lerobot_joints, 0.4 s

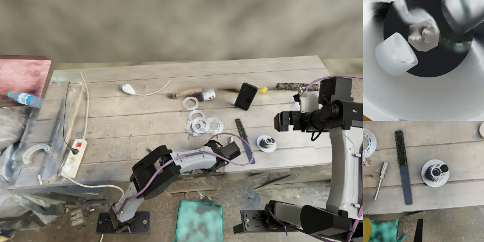R joints -12 76 97 -84 -5 -11, 270 -332 312, 46 0 -89, 0 -100 0, 94. L joints -62 123 86 -44 -12 -55, 230 -76 15, 25 -3 -97, -11 -99 0, 35. Camera -83 47 898, 53 1 -85, -1 -100 -1
{"right_j1.pos": -12.1, "right_j2.pos": 76.4, "right_j3.pos": 97.0, "right_j4.pos": -84.0, "right_j5.pos": -5.3, "right_j6.pos": -10.8, "right_grip.pos": 100, "left_j1.pos": -62.5, "left_j2.pos": 123.3, "left_j3.pos": 86.2, "left_j4.pos": -44.4, "left_j5.pos": -12.2, "left_j6.pos": -55.0, "left_grip.pos": 37}

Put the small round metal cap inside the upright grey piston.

{"right_j1.pos": -12.1, "right_j2.pos": 76.4, "right_j3.pos": 97.0, "right_j4.pos": -84.0, "right_j5.pos": -5.3, "right_j6.pos": -10.8, "right_grip.pos": 100, "left_j1.pos": -62.3, "left_j2.pos": 124.0, "left_j3.pos": 86.3, "left_j4.pos": -44.6, "left_j5.pos": -12.1, "left_j6.pos": -54.8, "left_grip.pos": 30}
